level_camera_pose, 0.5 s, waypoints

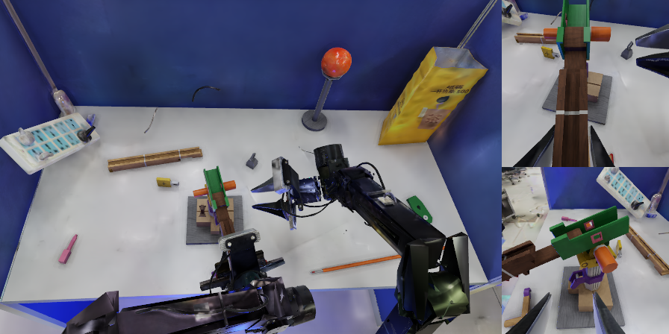R 72 682 355, -94 34 -5, -5 0 100, 37. L 22 700 244, -29 48 83, 95 0 32, 26. Camera 853, 7 84 54, 100 -8 0
R518670339406534495495500600037 L505675311471548583595500532026

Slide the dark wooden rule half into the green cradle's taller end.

R518670339406534494493501600037 L503673318471548583595500532015
